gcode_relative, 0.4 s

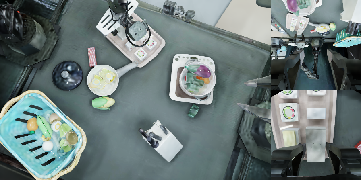R -147 -155 66, -1 0 -100, 92 -40 -1, 36. L -6 242 287, -1 -82 -57, 100 0 -1, 46. Camera 153 38 757, -16 -8 -98, -37 93 -1

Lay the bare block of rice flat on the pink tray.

T1 G91 G1 X0.2 Y0.1 Z-26.4 A0.0 B0.0 C0.0 S0.0
T2 G91 G1 X0.8 Y0.4 Z0.5 A-0.1 B-0.1 C0.0 S46.4
